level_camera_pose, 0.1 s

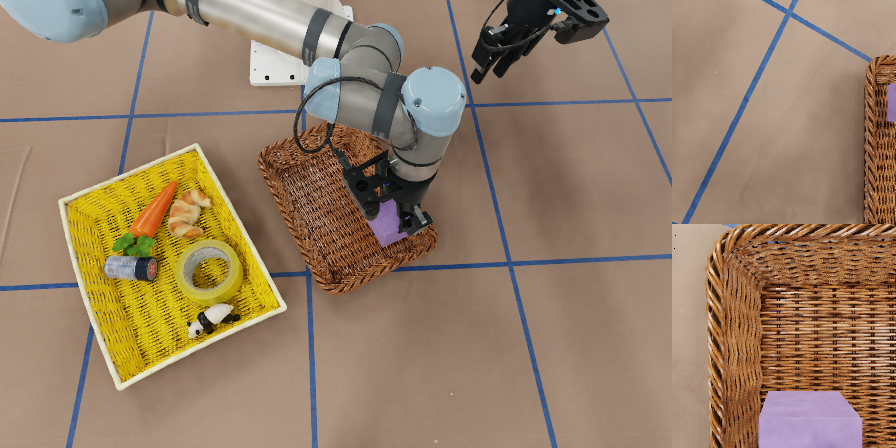R 124 701 349, 0 100 0, -46 0 89, 57. L 281 564 559, -21 97 -11, -84 -24 -49, 56. Camera 803, 2 90 43, 100 -3 0
R531675337500600500454500589057 L570641390479597489416476451056

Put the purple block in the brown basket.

R531681337500600500454500589017 L570641390479597489416476451055
